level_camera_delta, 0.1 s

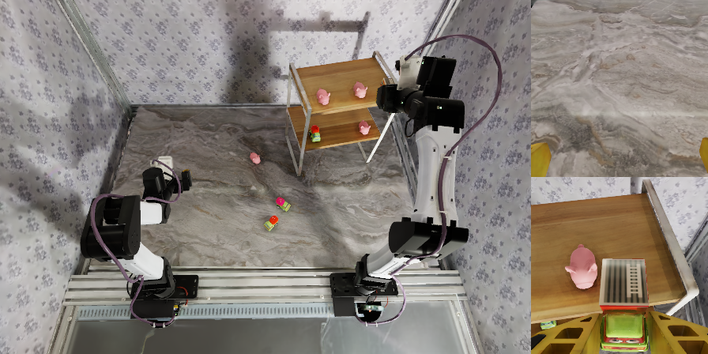R 332 557 587, -6 56 82, 100 0 7, 29. L -335 889 542, -6 48 87, 100 1 6, 93. Camera 959, 0 86 51, 100 0 0

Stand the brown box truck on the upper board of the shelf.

R502512541502492500490 L500500500
